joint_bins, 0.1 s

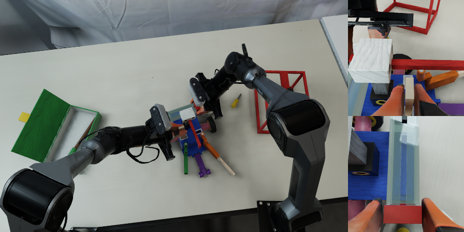R joints 12 121 -83 37 64 -109, 365 -96 75, -11 51 -85, 98 22 0, 31. L joints -23 104 -46 73 -44 -42, 273 -34 123, 19 -86 -48, -98 -22 1, 5. Camera 9 -5 867, 39 -1 -92, -12 -99 -4

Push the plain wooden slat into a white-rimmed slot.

128 128 128 128 128 128 0 128 132 129 126 128 132 0
